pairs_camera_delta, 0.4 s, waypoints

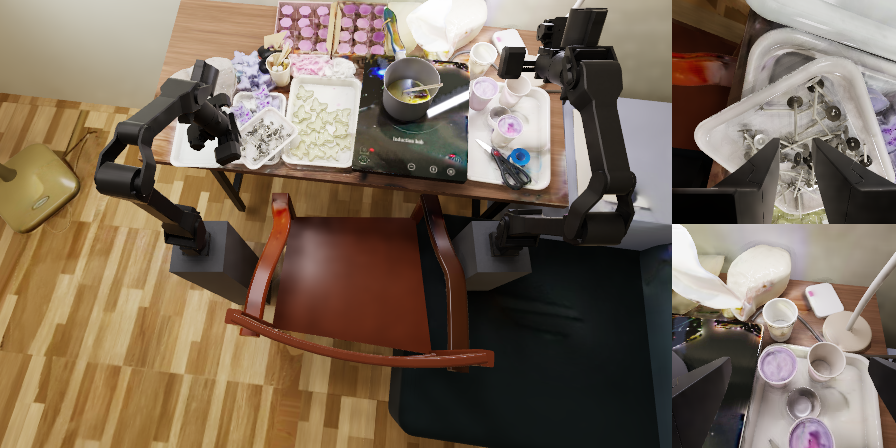R 435 -367 861, 2 -51 86, 100 1 -2, 86. L -260 -224 1040, 32 22 92, -25 -92 30, 20. Camera 993, -1 -32 -95

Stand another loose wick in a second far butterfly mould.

R: position x=+0 y=+0 z=+0 rotation rx=+0.1 ry=+0.0 rz=+0.0 | L: position x=+3 y=-1 z=+4 rotation rx=+0.1 ry=+0.0 rz=-0.3 grip=-6
